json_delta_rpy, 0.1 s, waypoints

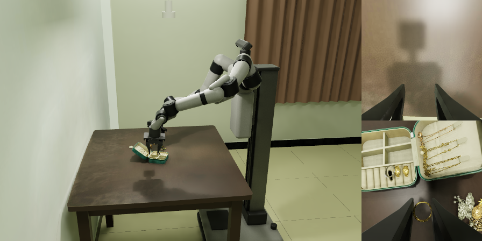R 506 67 69, 26 49 -83, 89 -46 1, 21. L 513 338 134, 7 -3 -100, -100 3 -7, 34. Camera 531 1799 831, -10 -93 -34, -99 10 0

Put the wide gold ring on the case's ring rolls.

{"right": {"position": {"x": -37.0, "y": 71.7, "z": 1.3}, "rotation": {"roll": 0.0, "pitch": 0.1, "yaw": 6.2}, "grip": 0.17}, "left": {"position": {"x": 0.4, "y": -0.2, "z": 0.4}, "rotation": {"roll": 0.0, "pitch": -0.1, "yaw": -0.1}, "grip": 0.39}}
